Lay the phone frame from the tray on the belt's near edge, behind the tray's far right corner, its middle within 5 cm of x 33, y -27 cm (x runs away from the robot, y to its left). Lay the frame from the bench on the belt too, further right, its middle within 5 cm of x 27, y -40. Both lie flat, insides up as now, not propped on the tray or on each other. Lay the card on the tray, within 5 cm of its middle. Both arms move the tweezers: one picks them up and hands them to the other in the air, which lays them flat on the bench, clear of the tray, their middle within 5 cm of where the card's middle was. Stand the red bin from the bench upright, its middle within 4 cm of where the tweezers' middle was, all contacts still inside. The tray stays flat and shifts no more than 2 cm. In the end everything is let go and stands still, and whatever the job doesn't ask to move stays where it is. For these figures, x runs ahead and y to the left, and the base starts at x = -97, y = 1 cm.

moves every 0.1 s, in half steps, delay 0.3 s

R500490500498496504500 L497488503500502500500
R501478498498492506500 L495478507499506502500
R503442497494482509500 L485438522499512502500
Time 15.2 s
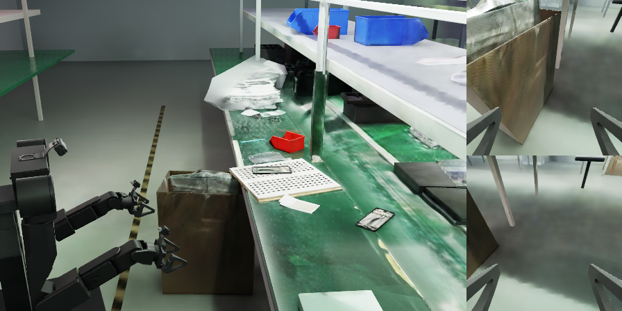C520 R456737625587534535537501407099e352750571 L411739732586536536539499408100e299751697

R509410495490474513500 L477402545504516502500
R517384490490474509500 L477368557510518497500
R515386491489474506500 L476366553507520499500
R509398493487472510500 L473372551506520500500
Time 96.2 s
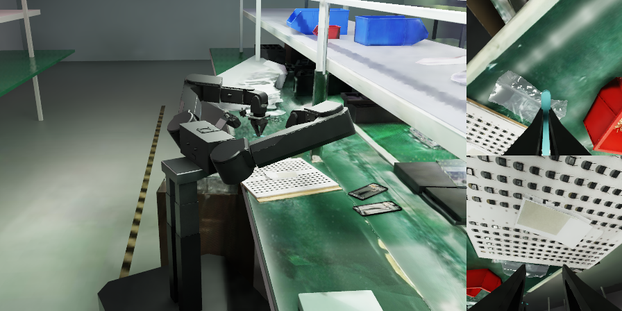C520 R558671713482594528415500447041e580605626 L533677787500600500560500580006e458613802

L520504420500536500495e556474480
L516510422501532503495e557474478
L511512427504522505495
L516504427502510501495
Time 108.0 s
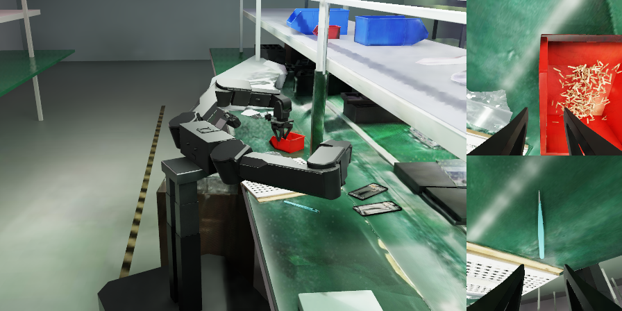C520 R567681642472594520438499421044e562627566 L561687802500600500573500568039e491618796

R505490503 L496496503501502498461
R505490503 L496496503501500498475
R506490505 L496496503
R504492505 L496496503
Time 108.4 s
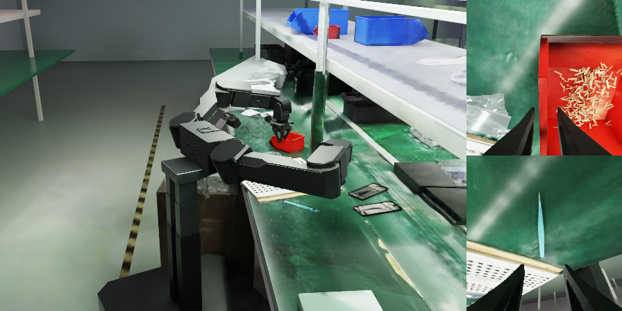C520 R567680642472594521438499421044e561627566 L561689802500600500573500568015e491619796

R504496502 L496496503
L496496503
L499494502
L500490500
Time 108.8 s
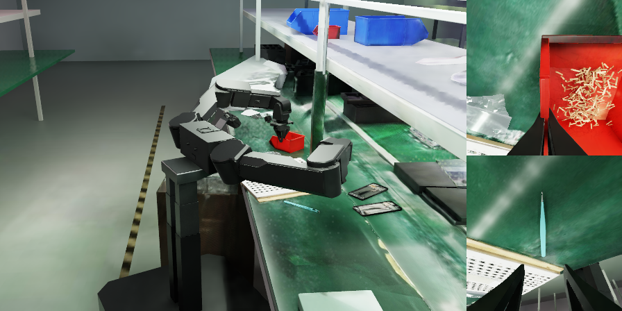C520 R568679642473594521438500421044e562626566 L560688802500600500573500568002e490619796

L502480501
L502472501
L503470499
L504468500
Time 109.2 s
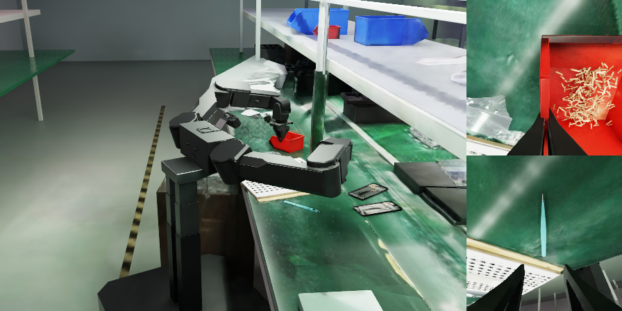C520 R568679642473594521438500421044e562626566 L560689803500600500573500568002e490619797

L506462501
L506462501
L505466503
L505470503
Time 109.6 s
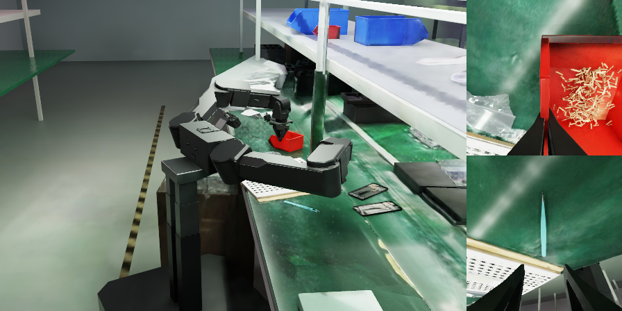C520 R568679642473594521438500421044e562626566 L559687802499600500573501568002e490619796

L505474503
L506476505
L506478505
L506480505
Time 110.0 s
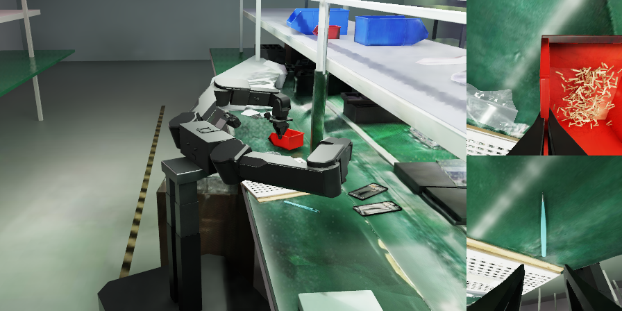C520 R568679642473594521438500421044e562626566 L559684802499600499574501568002e489617796

L505480503
L505480503
L506484501
L504492500
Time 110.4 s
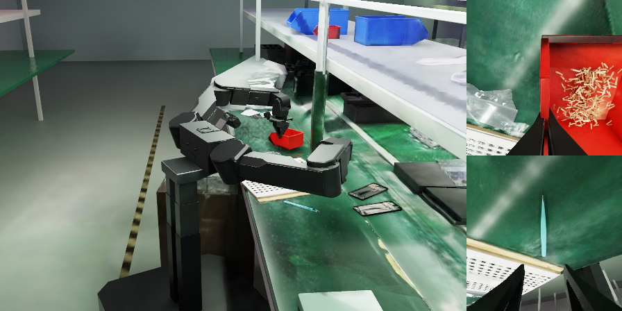C520 R568679642473594521438500421044e562626566 L559684802499600499574501568002e489617796

L504498497
hold
hold
hold
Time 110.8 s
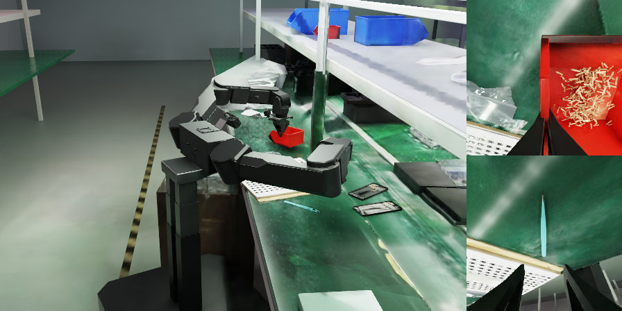C520 R568679642473594521438500421044e562626566 L560682803500600500573500568002e489616796

hold
L493498505
L486498509
L464498526
L442500542
L429502553
L429504549
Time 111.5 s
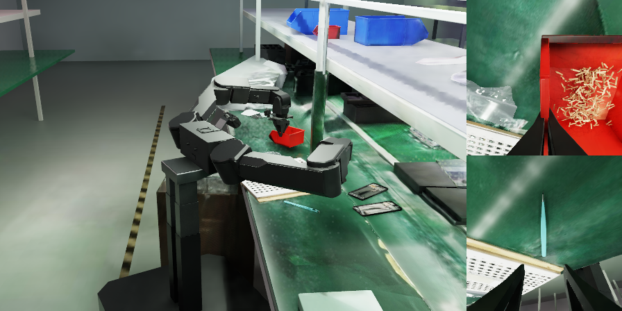C520 R568679642473594521438500421044e562626566 L559681803500600500574500567002e488616796

L434504544
L434502544
L433502546
L430502547
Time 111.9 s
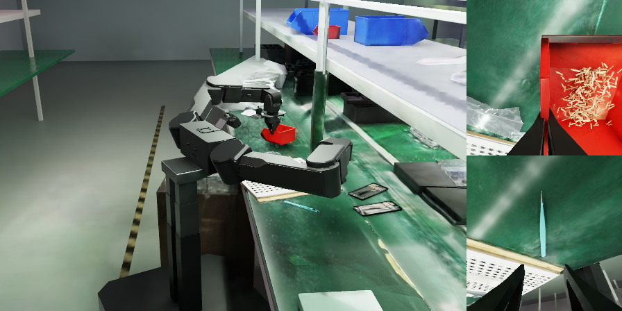C520 R568679642473594521438500421044e561626566 L549681811501600499574500568002e479616800

L430506547
L434510544
L457508531
L464510526
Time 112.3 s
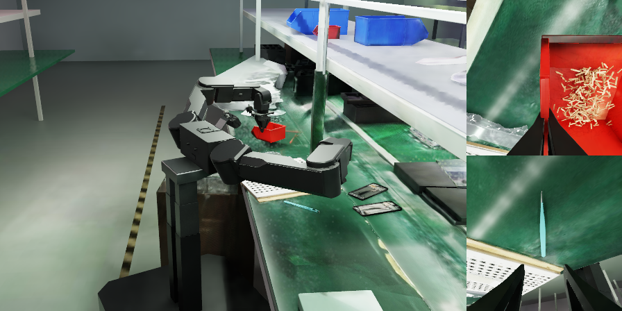C520 R568679642473594521438500421044e561626566 L537681819501600499574500567002e470618802

L466512527
L462514530
L473512522
L482510513
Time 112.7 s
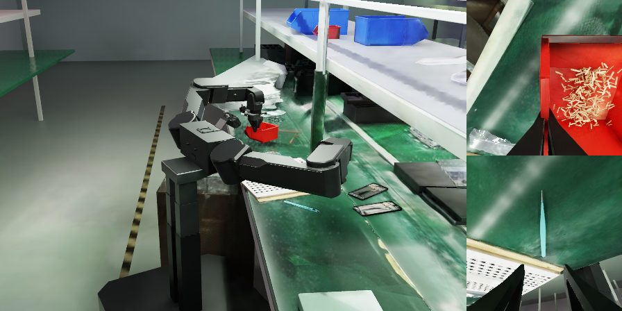C520 R568679642473594521438500421044e561626566 L529682824500600500575500567002e464619804

L483512511
L484520510
L485526508
L487532504
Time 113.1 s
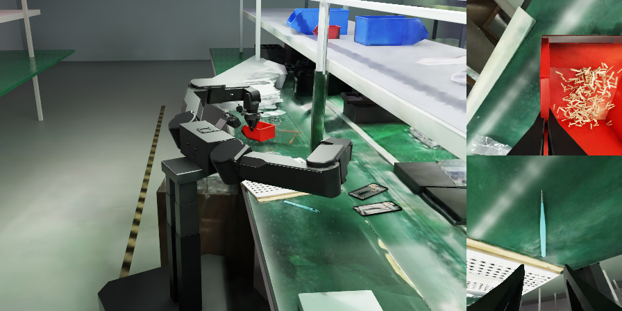C520 R568679642473594521438500421044e561626566 L526682827501600500574499567002e461620804

L487526502
L488524501
L490526502
L487526502
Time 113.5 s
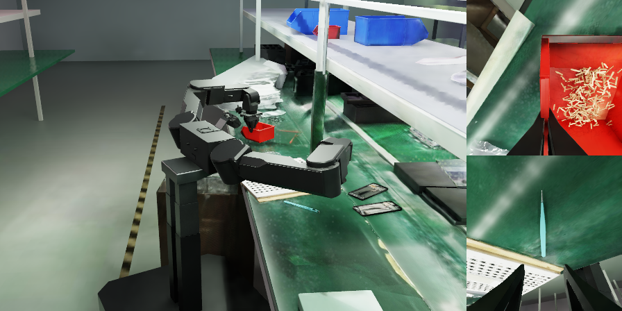C520 R568679642473594521438500421044e561626566 L525684828501600501574498567002e460622805

L487524502
L487518502
L487516502499498502530
L487516502499498502530
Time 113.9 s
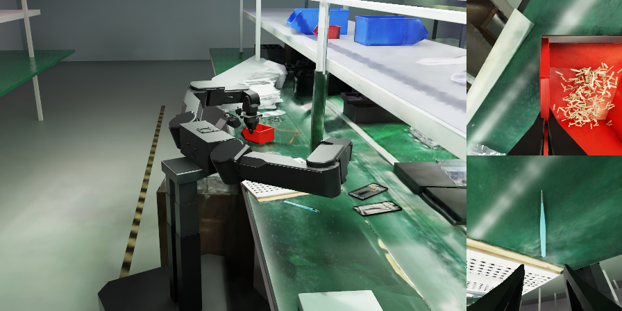C520 R568679642473594521438500421044e561626566 L525686828501600501574498567002e460623805

L487516502498500504523
L488516501498500504505
L491512500
L493506501
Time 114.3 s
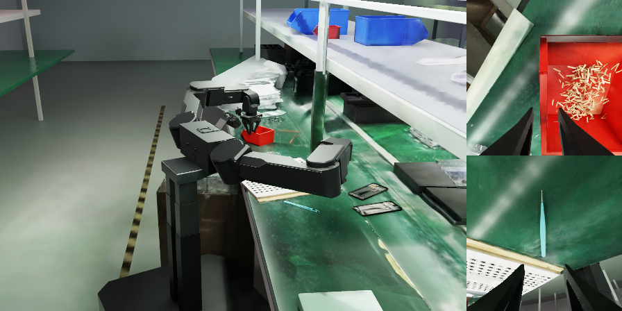C520 R568679642473594521438500421044e561626566 L525686828502600501574498568029e460623805

hold
hold
hold
hold
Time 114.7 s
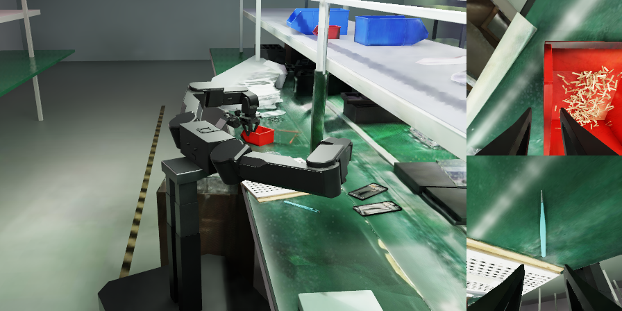C520 R568679642473594521438500421044e561626566 L524688829501600500573500568032e459624806

hold
L500488500
L500476500
L503436499
L505400503
L513396509507500495500
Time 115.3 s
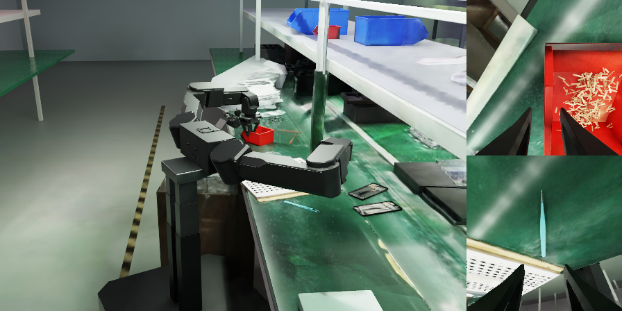C520 R568679642473594521438500421044e561626566 L523688829500600500573500568032e459623805

L512420506506500497500
L505460503
L504476509
L506482505
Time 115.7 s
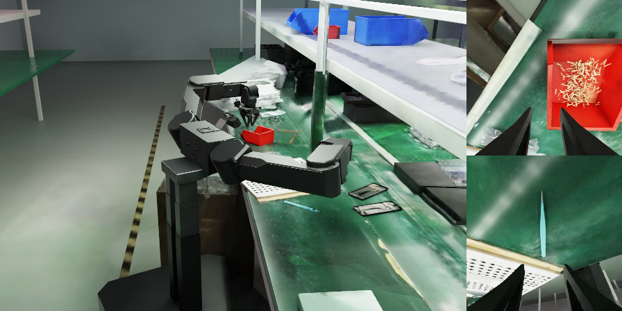C520 R568679642473594521438500421044e561626566 L523674827500600498574501567032e460616803

L505484503
L506484501
L506482501
L506484501
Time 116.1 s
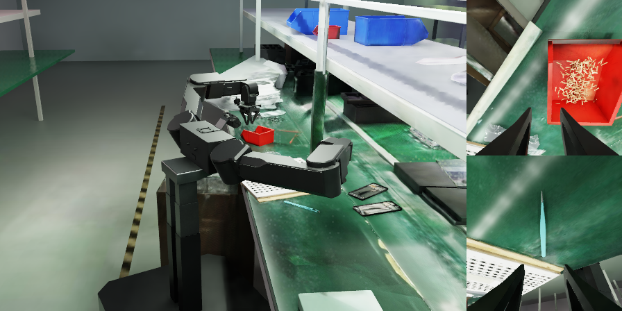C520 R568679642473594521438500421044e561626566 L523673828499600499574501567032e460614802

L506488501
L502496501
hold
hold
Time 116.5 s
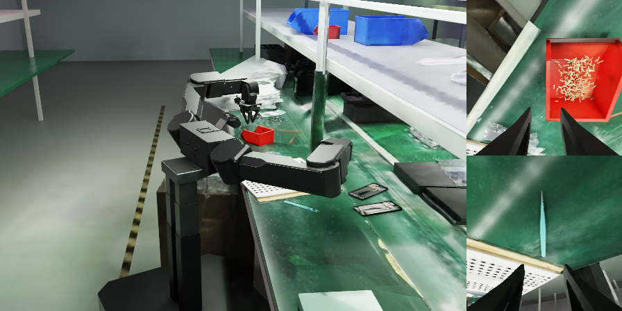C520 R568679642473594521438500421044e561626566 L524672828500600500574500567032e461614802

hold
hold
hold
hold
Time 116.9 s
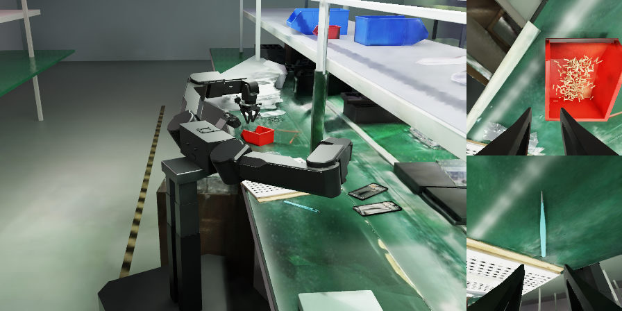C520 R568679642473594521438500421044e561626566 L524672828500600500574500568032e461613802

hold
hold
hold
hold
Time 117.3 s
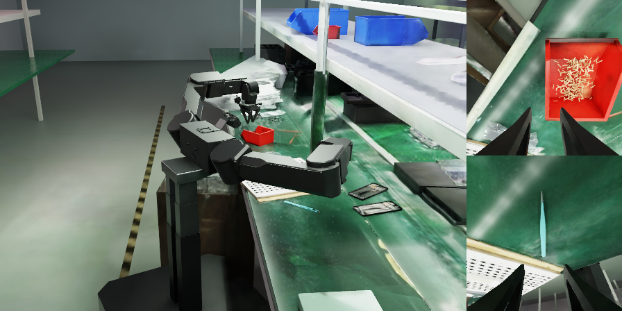C520 R568679642473594521438500421044e561626566 L524672828500600500574500568032e461613802

hold
hold
hold
hold
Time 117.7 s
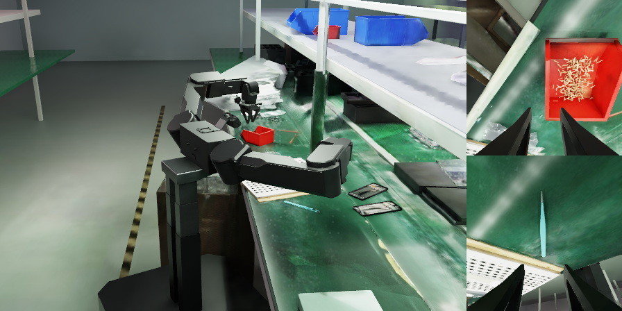C520 R568679642473594521438500421044e561626566 L524672828500600500574500568032e461613802

done
